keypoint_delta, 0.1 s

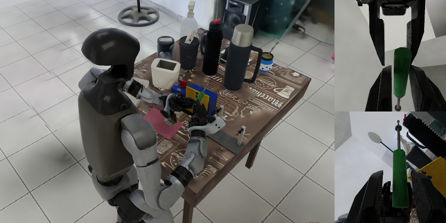R 112 679 708, 12 -28 95, 59 79 16, 27. L 96 695 724, 74 -43 -52, 58 80 17, 16. Camera 864, 0 71 70, 100 0 0

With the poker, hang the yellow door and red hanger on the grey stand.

R500500500497497499503504501 L499499498490484498509511504
